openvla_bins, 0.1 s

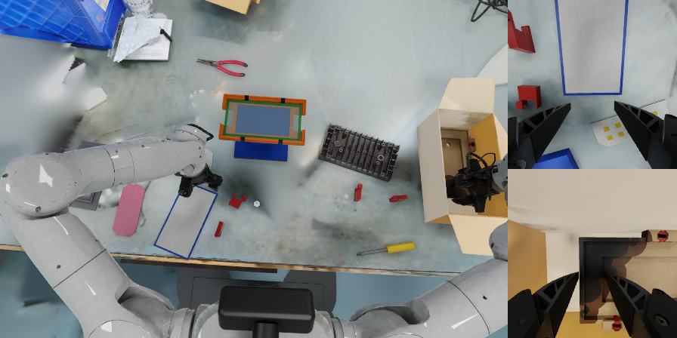R 605 69 1023, -16 28 95, 7 -95 29, 43. L -160 38 1036, 0 31 95, -93 -36 12, 81. Camera 1038, 0 -31 -95

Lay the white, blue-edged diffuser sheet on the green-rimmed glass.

128 128 127 128 128 128 124 128 128 128 128 128 128 234
